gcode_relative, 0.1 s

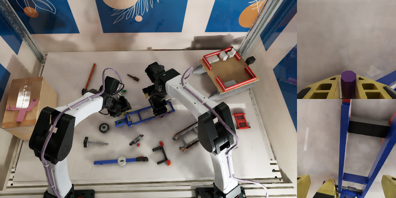R 384 -34 74, 5 27 -96, -90 -40 -15, 82. L 383 82 23, 17 -45 -88, 31 -82 48, 13. Camera -37 -10 905, 48 -1 -88, -2 -100 0

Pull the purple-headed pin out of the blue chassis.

T1 G91 G1 X-0.4 Y2.3 Z-0.2 A0.3 B1.0 C-0.6 S81.2
T2 G91 G1 X0.0 Y0.0 Z0.0 A0.0 B0.0 C0.0 S0.0
